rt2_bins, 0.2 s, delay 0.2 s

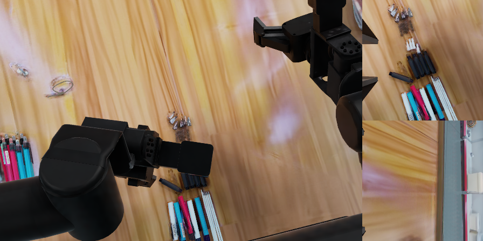R 456 -217 123, 79 14 -59, 15 -99 -3, 107. L 240 68 72, -6 -15 -99, -94 35 0, 46. Camera 151 30 878, 19 -4 -98, -20 -98 0

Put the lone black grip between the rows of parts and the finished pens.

0 128 128 128 128 128 128 0 121 123 124 134 124 113 144
